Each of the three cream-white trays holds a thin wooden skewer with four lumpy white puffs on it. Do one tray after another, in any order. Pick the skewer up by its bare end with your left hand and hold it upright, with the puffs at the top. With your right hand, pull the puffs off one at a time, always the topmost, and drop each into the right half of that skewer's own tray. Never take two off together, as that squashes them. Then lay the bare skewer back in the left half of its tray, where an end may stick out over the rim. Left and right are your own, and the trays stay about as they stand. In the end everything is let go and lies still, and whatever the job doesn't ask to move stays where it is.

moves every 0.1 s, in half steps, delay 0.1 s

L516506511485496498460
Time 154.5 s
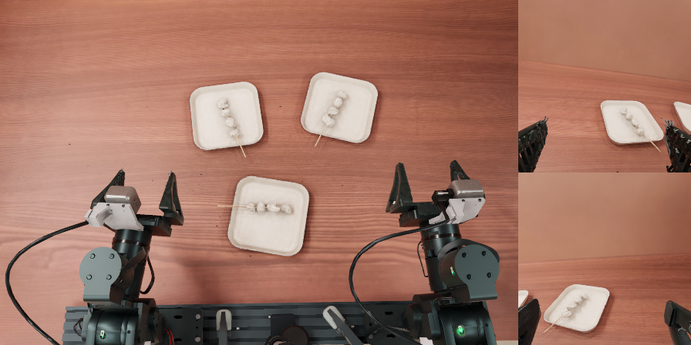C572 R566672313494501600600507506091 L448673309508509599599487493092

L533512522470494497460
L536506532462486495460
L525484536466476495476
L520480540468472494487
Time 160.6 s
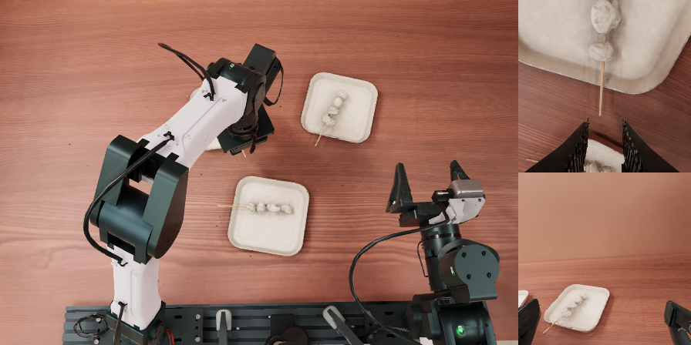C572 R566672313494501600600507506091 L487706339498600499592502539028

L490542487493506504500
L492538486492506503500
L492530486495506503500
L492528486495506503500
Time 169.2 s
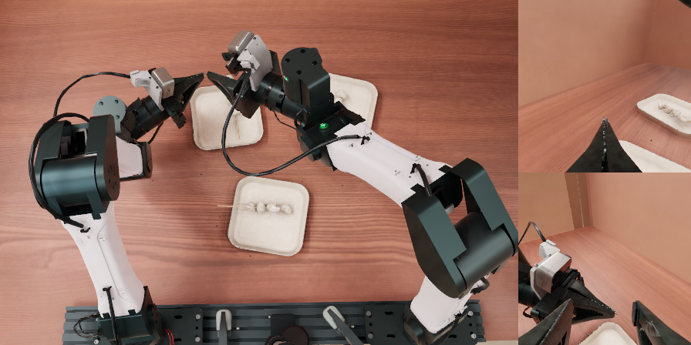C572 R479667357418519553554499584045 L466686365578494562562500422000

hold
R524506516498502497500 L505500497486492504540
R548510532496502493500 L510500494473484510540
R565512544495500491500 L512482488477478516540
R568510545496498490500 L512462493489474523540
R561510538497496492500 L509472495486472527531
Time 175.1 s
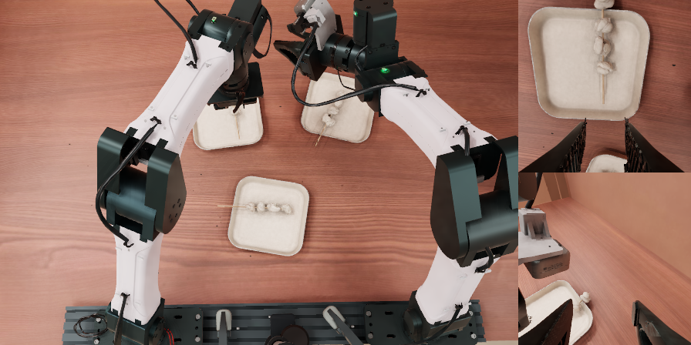C572 R508673375421535551555500584045 L483694356496600507599503515028

L499586487483494499500
L494560490488494500500
L490558487489496502500
L489556490494496501500
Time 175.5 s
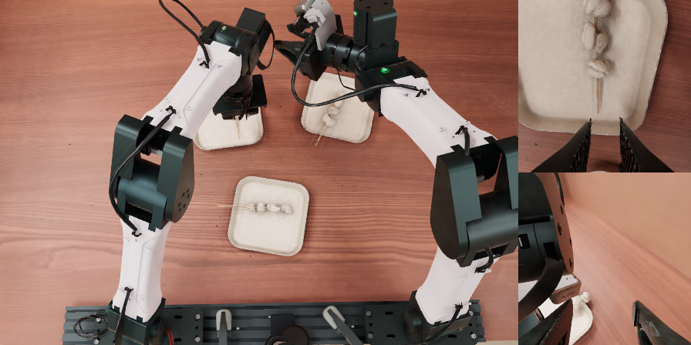C572 R508673375421535551555500584045 L485704355497600501599503516024

L488560488492498503500
L484550486490498504500
L485546488492498503500
L486542490494498501500
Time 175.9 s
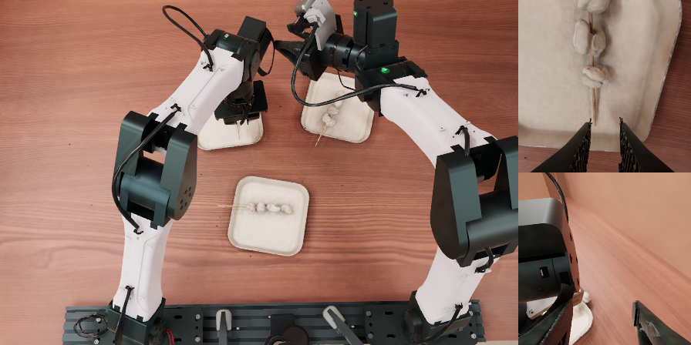C572 R508673375421535551555500584045 L485710355498600500599502516024

L485540488493498504500
L485538488493498504500
L485536488493498504500
L485538488493498504500
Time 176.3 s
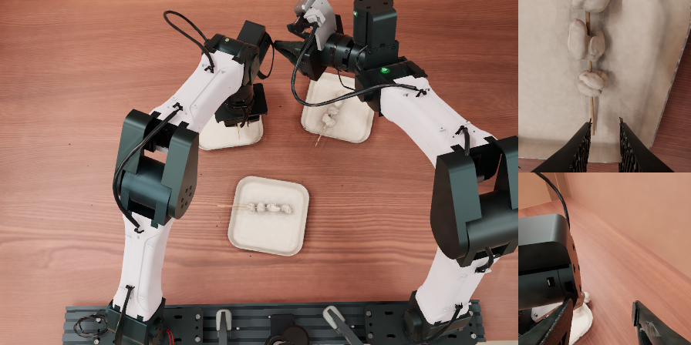C572 R508673375421535551555500584045 L485713355498600500599502517024

L485540488495498503500
L485538488495498503500
L484530486493498504500
L485524488493498504500
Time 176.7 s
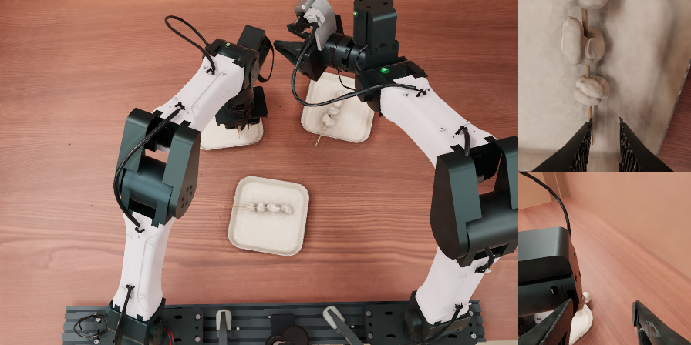C572 R508673375421535551555500584045 L485716355498600500599502517024

L486522490493498504500
L486522490493498504500
L486520490495498503500
L486516492
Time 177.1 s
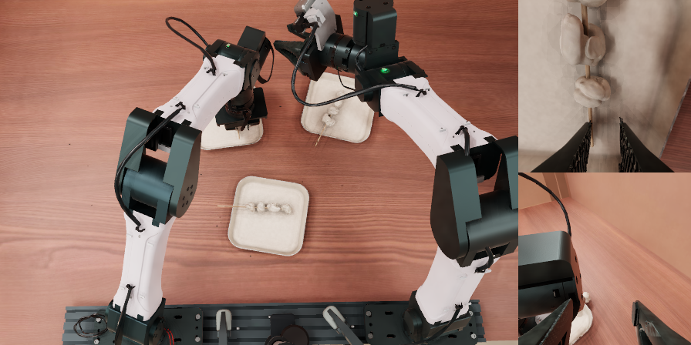C572 R508673375421535551555500584045 L485716355498600500599502517024

L485516491495498503500
L485518491495498503500
L485518491495498503500
L486518490495498503500
L486516490495498503500
L486518490495498503500
L486516490495498503500
L486516490495498503500
L486516490495498503500
L486518490495498503500
L486518490495498503500
L488516491
L489514493
